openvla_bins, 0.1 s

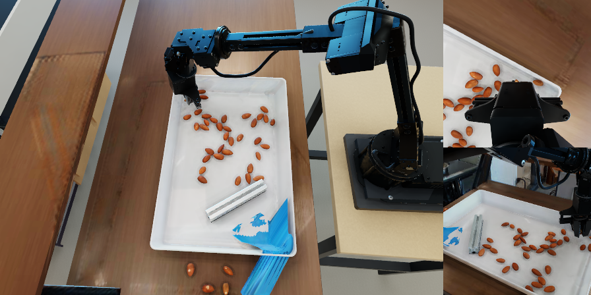R -67 -112 621, -3 37 93, -46 -83 32, 9. Camera 541, 0 -44 -90

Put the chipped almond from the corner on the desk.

128 128 128 128 128 128 6
